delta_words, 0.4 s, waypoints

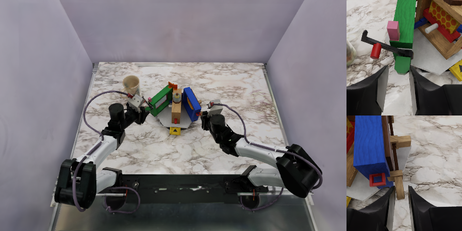R 164 839 473, -23 35 91, 97 2 24, 21. L -132 811 494, 57 27 78, 80 0 -59, 32. Camera 951, 1 87 50, 100 -1 0

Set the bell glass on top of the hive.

R right 21 down 1 away 28 tipaway 1 ccw 20 tipright 2 open 1 L left 10 up 1 away 16 cw 12 close 1
